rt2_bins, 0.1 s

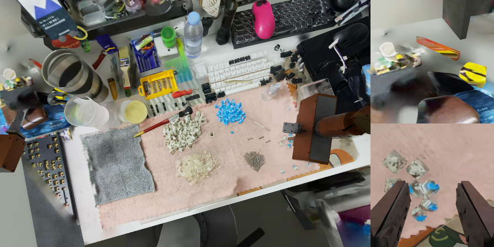R 386 -339 60, 3 -3 -100, 98 -19 3, 26. L 421 465 129, 93 0 -36, -1 -100 -3, 84. Camera 322 -42 694, 14 2 -99, 1 -100 -2

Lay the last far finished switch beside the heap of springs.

0 144 127 128 125 127 144 177 128 128 128 128 128 128 1
